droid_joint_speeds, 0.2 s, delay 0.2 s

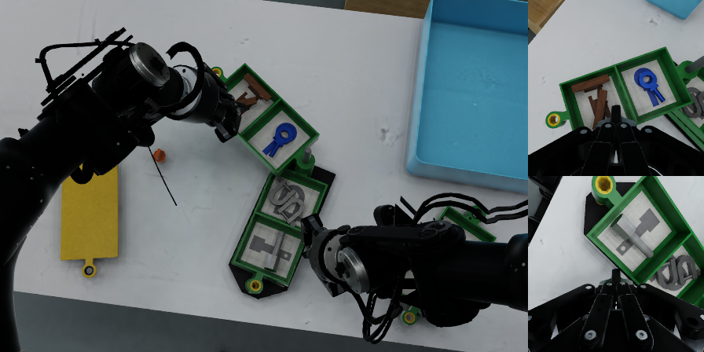R joints 93 -13 -34 96 48 -26 -15, 303 -63 65, 13 23 -97, 85 48 22, 0. L joints -92 8 31 -42 -96 26 35, 509 78 139, 25 -43 -87, -86 -50 0, 0. Camera 174 -2 1019, 25 3 -97, 11 -99 0

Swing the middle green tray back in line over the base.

[0.00, 0.04, 0.01, -0.06, 0.01, 0.01, -0.02, 1.00, 0.00, 0.00, 0.00, 0.00, 0.00, 0.00, 0.00, 1.00]
